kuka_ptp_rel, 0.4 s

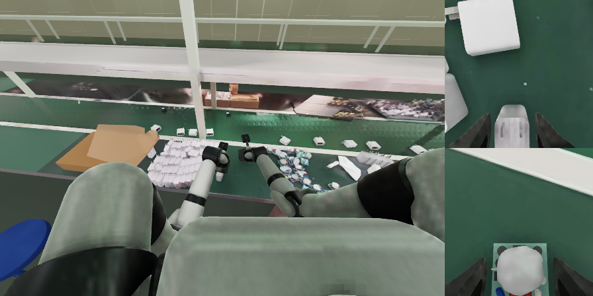R joints -8 -7 -9 -69 -5 37 -3, 641 -67 24, 65 17 -74, 25 -97 0, 49. L joints 8 3 -19 -113 -2 78 0, 509 66 66, 44 -14 -89, -29 -96 0, 33. Torso joints 680. Base. Camera 62 59 669, 70 0 -72, 1 -100 0

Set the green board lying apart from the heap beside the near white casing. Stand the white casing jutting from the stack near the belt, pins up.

R: PTP_REL {A1 0.23, A2 0.19, A3 -0.01, A4 -1.28, A5 0.14, A6 1.19, A7 0.00}
R: GRIP(50.3)
L: PTP_REL {A1 0.00, A2 0.00, A3 0.00, A4 -0.09, A5 0.00, A6 0.45, A7 -0.36}
L: GRIP(34.4)
